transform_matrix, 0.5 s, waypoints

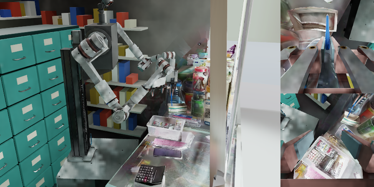R 424 -172 278, -2 62 -79, 93 31 21, 59. L 547 185 142, 1 -2 -100, -99 -12 -1, 9. Base. Camera 388 -1648 811, -5 94 -34, 100 5 0
right matrix: -0.376 0.926 -0.024 0.424 0.724 0.310 0.616 -0.172 0.578 0.215 -0.788 0.278; gripper: 0.059
left matrix: 0.119 -0.993 0.007 0.547 -0.993 -0.119 -0.015 0.185 0.016 -0.005 -1.000 0.142; gripper: 0.009
base: 0.000 0.000 0.000

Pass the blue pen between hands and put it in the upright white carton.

right matrix: -0.377 0.926 -0.024 0.424 0.724 0.310 0.616 -0.172 0.578 0.215 -0.787 0.278; gripper: 0.060
left matrix: 0.117 -0.993 0.006 0.547 -0.993 -0.117 -0.010 0.185 0.010 -0.005 -1.000 0.130; gripper: 0.001
